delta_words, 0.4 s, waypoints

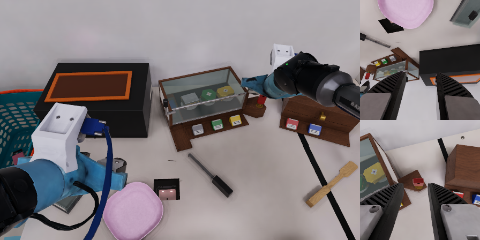R 250 478 493, 11 79 61, 98 1 -19, 39. L -148 387 216, 13 77 63, -98 0 20, 48. Camera 752, 0 77 63, 100 0 0

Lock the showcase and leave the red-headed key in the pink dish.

R right 5 down 14 away 8 tipright 1 open 1 L right 0 tipaway 0 open 1
